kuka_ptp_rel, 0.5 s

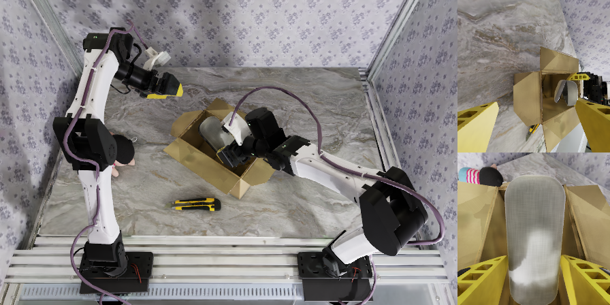R joints 39 86 56 -10 -11 -9, 308 -9 165, 46 62 -64, 80 -60 -1, 63. L joints -4 128 135 -90 47 21, 438 162 233, 5 -73 -68, -45 -62 64, 92. Camera -164 -9 923, 51 0 -86, 0 -100 0

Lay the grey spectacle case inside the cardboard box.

R: PTP_REL {A1 2.09, A2 17.30, A3 23.47, A4 -27.45, A5 4.49, A6 -0.70}
R: GRIP(52.4)
L: PTP_REL {A1 0.06, A2 0.00, A3 0.00, A4 0.00, A5 0.00, A6 0.00}
L: GRIP(92.9)
